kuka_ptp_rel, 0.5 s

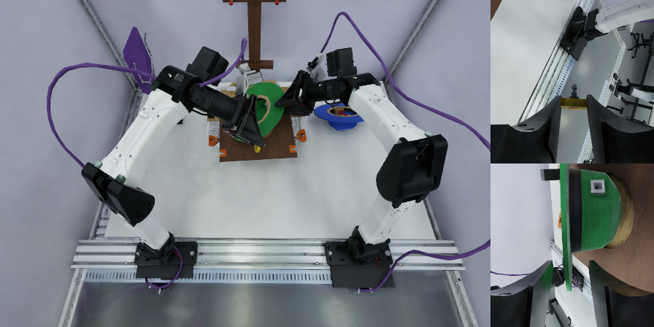R joints 12 104 94 -35 -45 41, 405 -75 242, 34 79 -50, 2 -54 -84, 40. L joints -32 99 111 -71 52 -9, 227 8 323, -13 -84 -53, -54 -39 75, 28. Camera -117 18 842, 47 4 -88, 0 -100 -4

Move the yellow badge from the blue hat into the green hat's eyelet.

R: PTP_REL {A1 0.01, A2 0.25, A3 0.23, A4 -0.02, A5 0.12, A6 -0.04}
R: GRIP(0.0)
L: GRIP(0.0)
